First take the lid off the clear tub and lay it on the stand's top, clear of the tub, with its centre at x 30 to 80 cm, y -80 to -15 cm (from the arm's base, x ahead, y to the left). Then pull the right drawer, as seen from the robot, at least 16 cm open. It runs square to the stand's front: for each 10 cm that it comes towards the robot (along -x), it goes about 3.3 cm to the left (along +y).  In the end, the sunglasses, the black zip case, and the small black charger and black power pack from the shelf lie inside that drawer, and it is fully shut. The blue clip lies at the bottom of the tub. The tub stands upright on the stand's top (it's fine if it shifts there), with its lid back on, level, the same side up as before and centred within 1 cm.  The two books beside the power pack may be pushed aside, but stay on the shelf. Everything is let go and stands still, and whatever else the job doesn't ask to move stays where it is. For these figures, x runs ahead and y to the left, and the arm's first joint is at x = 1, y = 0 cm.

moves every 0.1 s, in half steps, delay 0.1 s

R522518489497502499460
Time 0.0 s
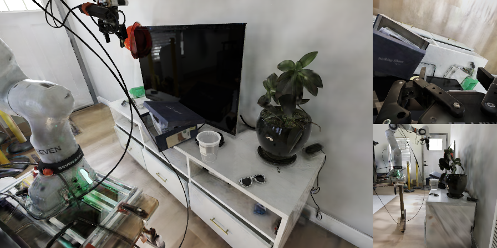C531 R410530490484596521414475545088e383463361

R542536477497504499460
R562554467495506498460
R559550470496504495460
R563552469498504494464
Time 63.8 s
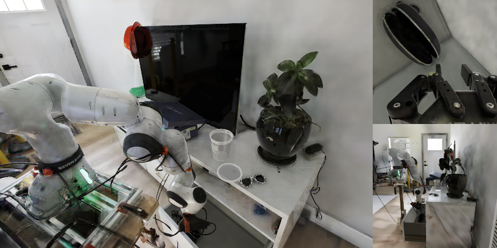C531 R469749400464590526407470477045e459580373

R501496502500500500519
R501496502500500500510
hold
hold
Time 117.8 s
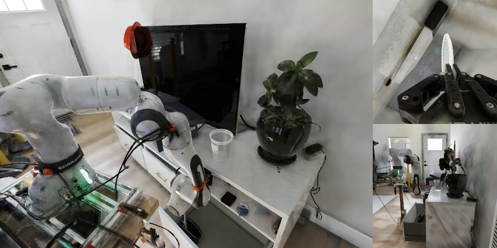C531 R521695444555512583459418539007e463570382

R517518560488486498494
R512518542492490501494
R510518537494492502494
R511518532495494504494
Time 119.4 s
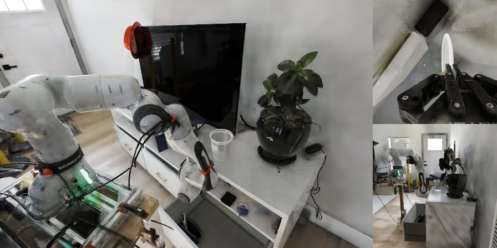C531 R527696457549517585455421542007e461570390

R500514506
R499512503
R497512499
R499510496
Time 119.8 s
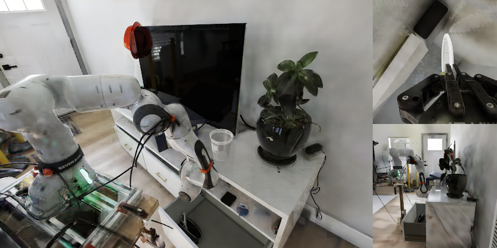C531 R527697459549518585456420542007e460571391

R498506494
R499502496
hold
hold
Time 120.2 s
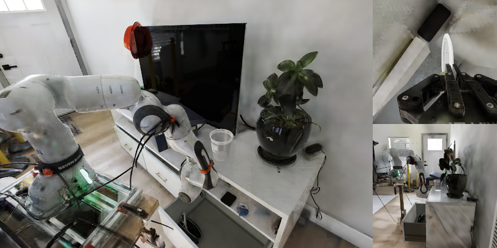C531 R527698458548519585457420542007e460572391

hold
R496500506
R490502513
R487508516498500501494
R485514517
R488522513494500502494
R493526509493500503494
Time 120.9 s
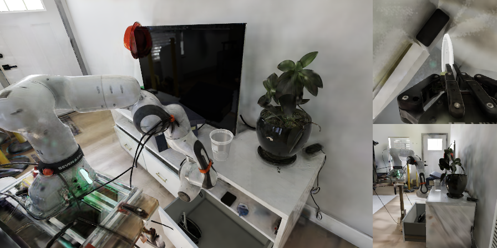C531 R525699460548520585457420543007e459572392

R501526502494500502494
R503528497494500502494
R510528487494500502494
R515528477494500502494
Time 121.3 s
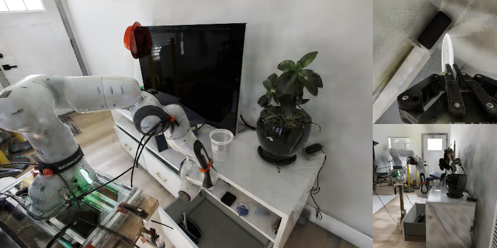C531 R526700460548521585457420543007e459573393

R518524469494500502494
R520524464492500501494
R519522462492498501494
R513522467492498501494
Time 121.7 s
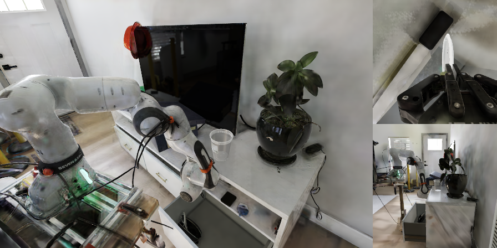C531 R529701459548520585458420543007e458574392

R511522468494498500494
R506524467494498500494
R508524465494498500494
R509524462494498500494
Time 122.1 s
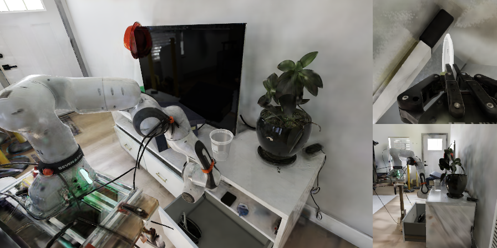C531 R531700458549521585458420543007e458575392

R507524463494498500494
R502524467494498500494
R499524470494498500494
R497524471494498500494
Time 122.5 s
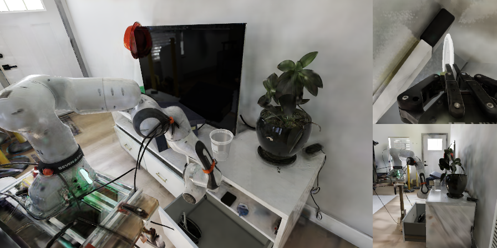C531 R532700456549521585458420543007e458575392

R495522472494498500494
R495522472494498500494
R495522472494498500494
R496522474494498500494
R495522476494500500494
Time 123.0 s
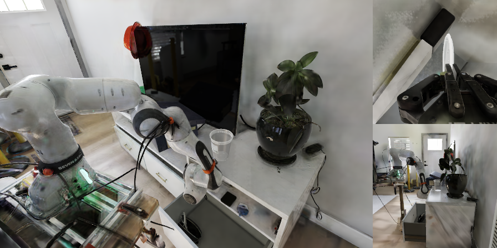C531 R533701456548521585458420543007e458576391

R494522479494500502494
R493520483494500502494
R494518485494500502494
R494518485494500502494
R494518485494500502494
R494518485494500500493
R494518485494500500493
R494518485494500500493
R494518485494500500493
R494518485494500500493
R494518485494500500493
R494518485494500500493
R487506499499502509493
R481494512503504518493
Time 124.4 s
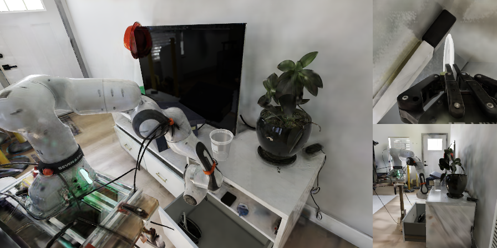C531 R533701455548521585458420543007e458576391

R479496519510508531493
R476496527515510539493
R477498528518510545494
R479498528520510546494
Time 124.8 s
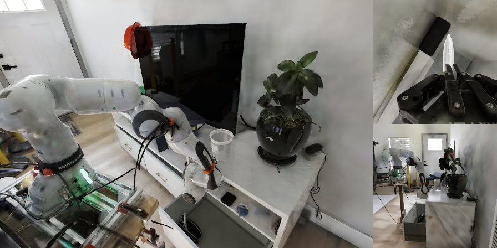C531 R531703456549523584470414541007e458576391

R484500524510508537494
R490500523500504528494
R485498512497502519494
R479496502496500512494
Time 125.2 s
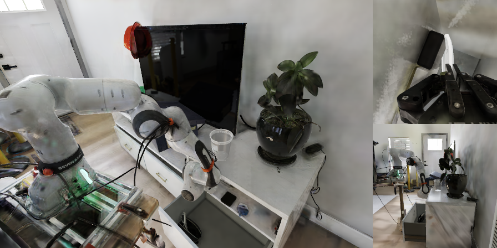C531 R530705458548528583488408538007e458575392

R464496484497500510494
R450498470500502511494
R434498453503506512494
R423496442505508513494e522454480
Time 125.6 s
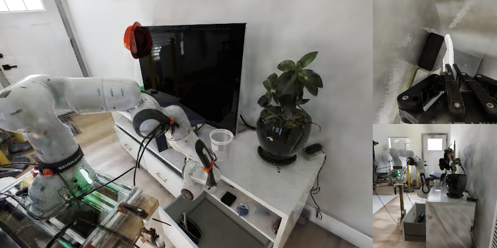C531 R529706457548530583490408539007e459574391

R416492434506508510493e524454478
R415490432506506509493
R434486447502506506493
R440482453
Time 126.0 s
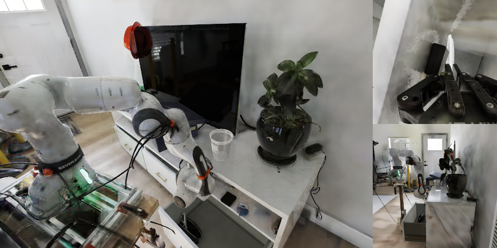C531 R519708448549529582497406535008e460572388

R446478461
R447476463
R457476472
R460476475
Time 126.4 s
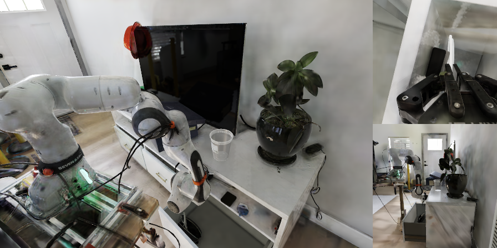C531 R515708443550529582498406535008e461571386

R461476479
R462476481
R463478482
R466478483
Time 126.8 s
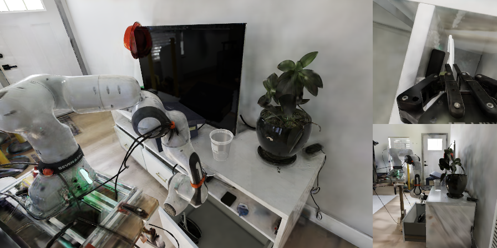C531 R512708440550529581498406535008e462570385

R466478483
R466478483
R469476486
R473476491
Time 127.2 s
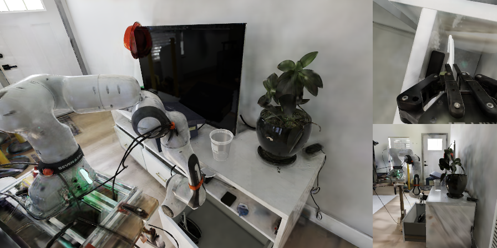C531 R509708438551529581498406535008e462569384

R476476494
R480478497
R480478499
R483478500
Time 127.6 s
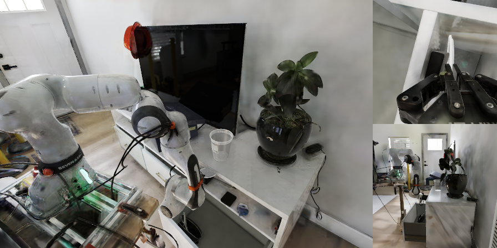C531 R508708437550530581498407536008e463569384

R486480501
R489484504
R493488505
R498492505
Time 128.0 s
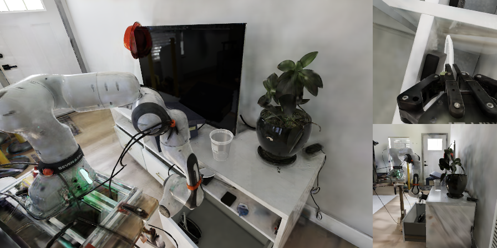C531 R506706437550530581498407536007e463566384

R502496506
R504498505
R503500503
R503502503
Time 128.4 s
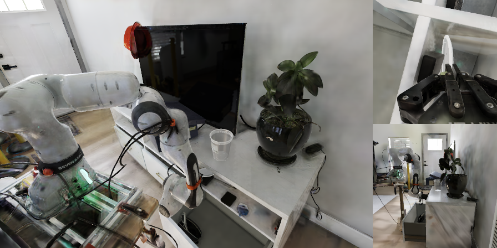C531 R506705437550529581497406535007e464566383

R503502503
R503502503
R503502503
R503502503
R503502503
R503502503
R503502501
R503504501
R502504499
R500504500
R500504500
R500504500
R500504500
R496480491502498506494
R493454483504498509494
R497442465511500523494
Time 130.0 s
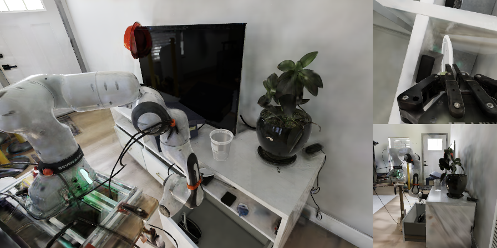C531 R506704437549529582497406535007e464564382

R500432446517500536494
R507436431520502546494
R510446421522502551494
R509458424521506554494
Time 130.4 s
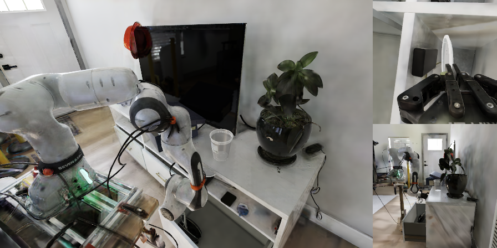C531 R508698429544529585514404525007e466560377

R504468429518506555494
R504474438516508556494
R503480443512510558494
R511484451508512559494
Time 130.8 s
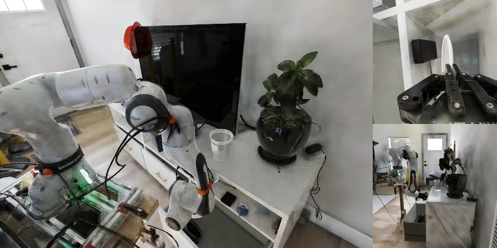C531 R510695419540531586539409515007e467556372

R517486455506512560494
R522488459506512560494
R527488459506512560494
R526486457508514559494
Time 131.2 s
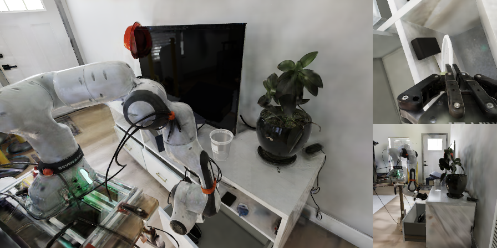C531 R513695413535537586563423508007e467553370

R525484454510516558494
R517484455511516556494
R509484458511516556494
R502484461512516558494
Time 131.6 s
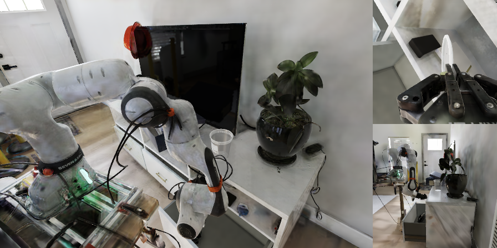C531 R515694406531540586581441498007e468551368

R495482465514516557494
R491482467514516557494
R487480467516516556494
R483476462516516556494
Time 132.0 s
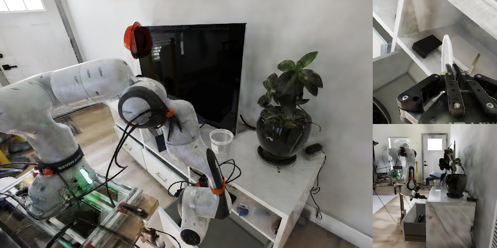C531 R514694401527542587592462490007e468551366

R481474458518516555494
R484468455519516555494
R486464454519514555494
R492458452520512557494
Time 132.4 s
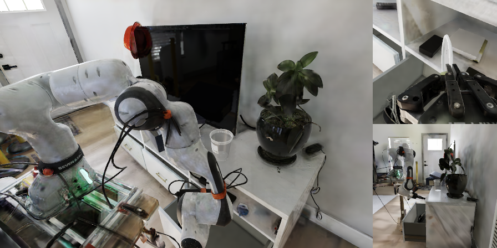C531 R511693395523542588597488481007e467550362

R494454453522512556494
R499448455522510556494
R500444457524510555494
R504438460524512555494
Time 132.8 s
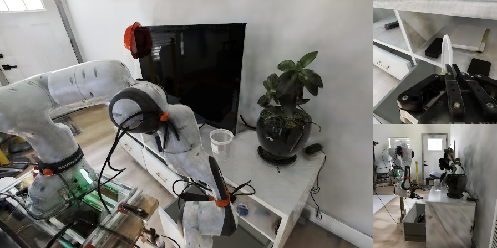C531 R509689387517539591596515476007e467550358

R504436462524512555494
R508430467526512554494
R512426471526512554494
R516424476526512554494
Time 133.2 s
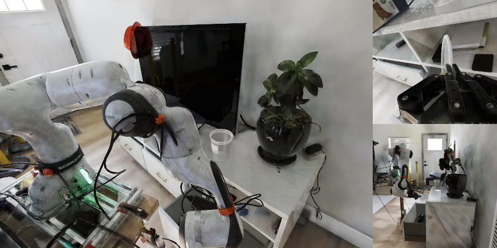C531 R509682381514532594587541473007e466550353

R517422478526512554494
R519422482526514554494e495478470
R518422486527514552494e493476471
R521422494527516552494
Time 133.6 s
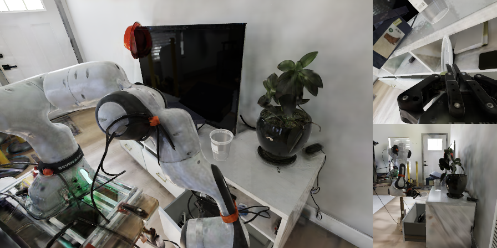C531 R511673377513524596569567474007e465549348

R527424502529518551494
R533430513529518551494
R540434519529518551494
R551442527527520552494
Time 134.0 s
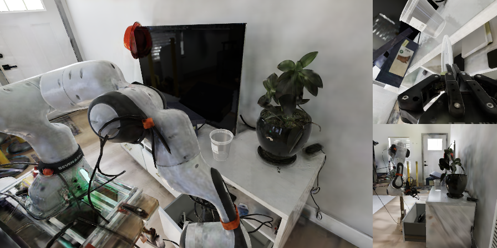C531 R513666376516516597552582477007e464548345

R561448530526522550494
R574458535524524551494
R579466538524524551494
R583476540522526551494
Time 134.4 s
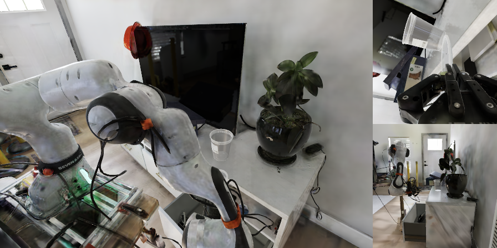C531 R519662380521511597529594484007e464547345

R582486539520524550494
R566494530515520539494
R553504531511514528494
R543512528508512520494
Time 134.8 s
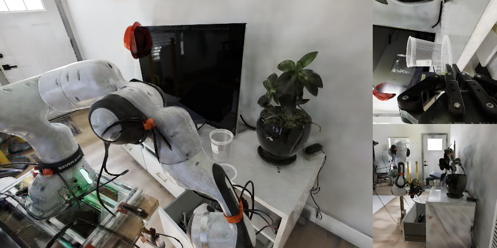C531 R529660385528507596506599491007e465548346

R539518528504510516494
R535520529503508514494
R531516524502508510494
R527516519501506508494
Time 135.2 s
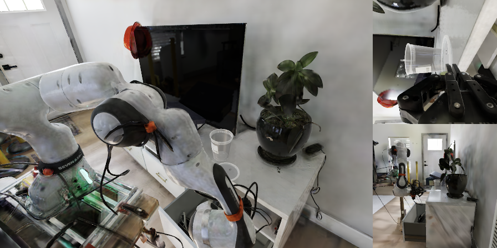C531 R531662388530506595501600493007e465550346

R524518516500506506494
R521522515500504506494
R522524517502504506494
R522522517502504506494
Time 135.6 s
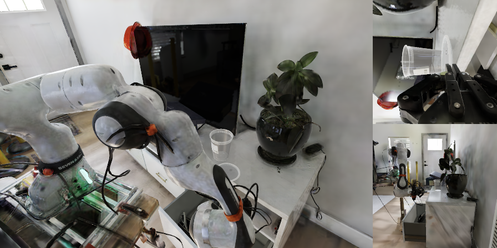C531 R532664388531506595500600493007e465552347

R521516515501504504494
R520510513500504504494
R521506511500504504494
R521502511500504504494
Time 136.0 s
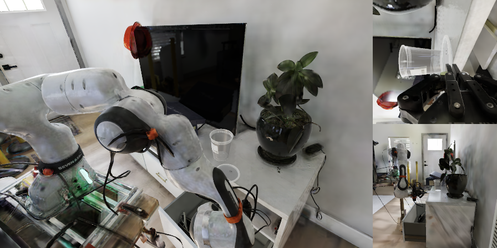C531 R532666389531506595500600494007e464554347

R520502512500504504494
R515504511
R508504510
R501504504
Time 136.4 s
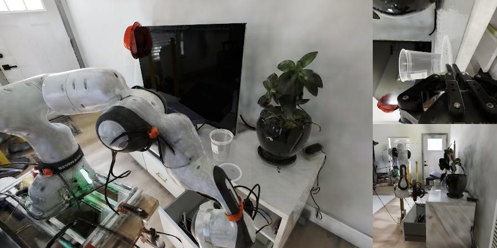C531 R534666391532506594498600494007e465554348

R499502498
R497502493
R497500493
R499500496
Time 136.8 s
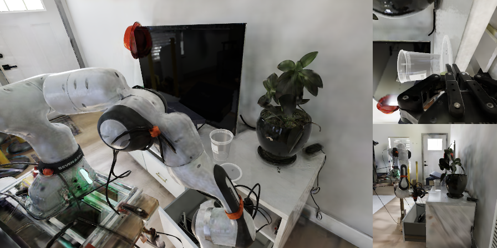C531 R534666390532507594498600493007e465554349

hold
hold
R499496503
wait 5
R500498500502500499540
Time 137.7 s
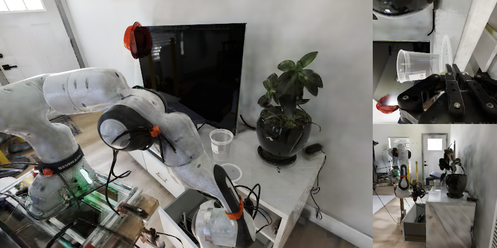C531 R534666390532507594498600493007e465554349

R500498500502500499540
R500498500502500499540
R500498500502500499540
R499498498500500500540
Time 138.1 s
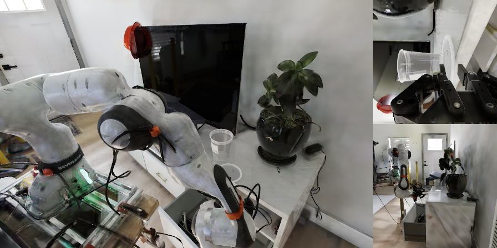C531 R534666391532507594498600493033e465554349

R499500498500500500539
R499500498500500500530
R499500498500500500521
R499500498500500500512
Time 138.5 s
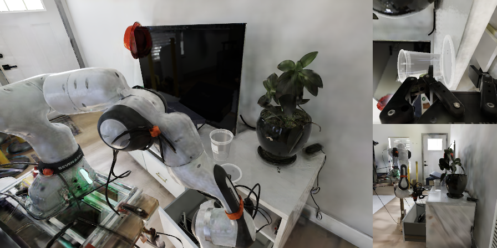C531 R534666391532507594498600494074e465554349

hold
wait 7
R496498489
R491498478
R481500452
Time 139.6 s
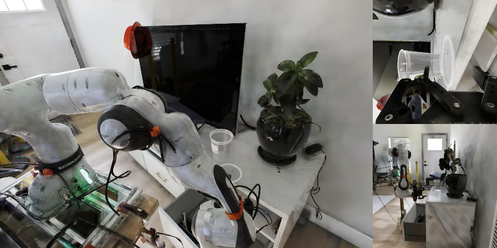C531 R534666390532507594498600493077e465554348

R470502430497500497500
R468504429
R463520455485498484500
R460538486476494473500
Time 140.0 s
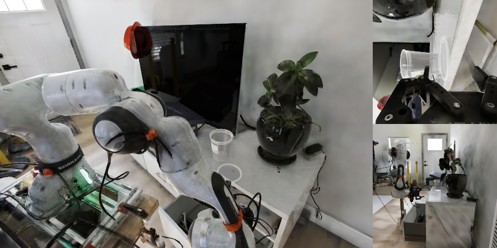C531 R532667379535508593499600492077e464554345

R456554515466492464500
R456566530461492462500
R459574538455492462500
R464572540453494463500
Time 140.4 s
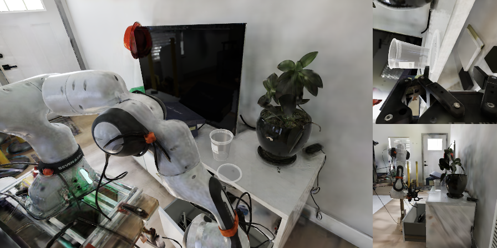C531 R527674380534515593517596478077e464555346

R475568540453496463500
R480564542453498463500e514472540
R486558542453498463500e511470539
R491552542453498463500
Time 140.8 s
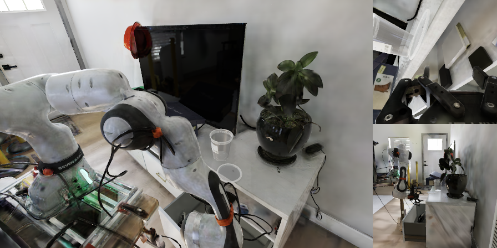C531 R525684384536525590533587462077e465555351

R498544537453496463500
R504540533453494463500
R510536531454492465500
R515534526452492465500
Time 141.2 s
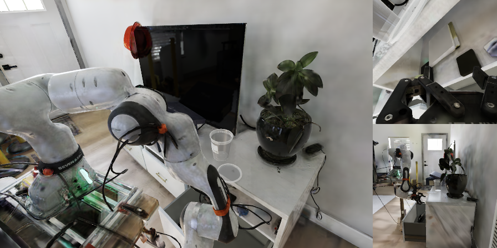C531 R527693389541536584551567446077e466556357

R513534523452492465500
R513534521452492465500
R507534519453492467500
R505536517451492468500
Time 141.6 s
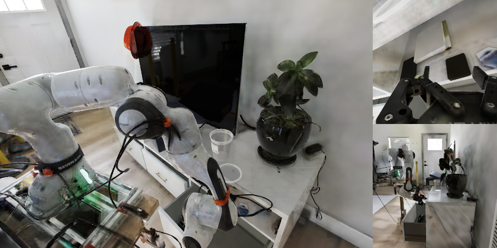C531 R530698392545544578562547437077e467556362

R497526514463494478500
R493526514465494482500
R491526510467496481500
R493526509467496481500
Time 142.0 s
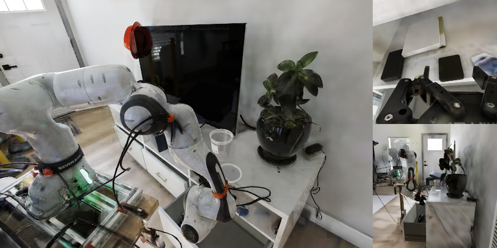C531 R533701393550550571569527433077e467556367

R488522509474498489500
R487520510475496491500
R489520511475496491500
R491522510472496489500
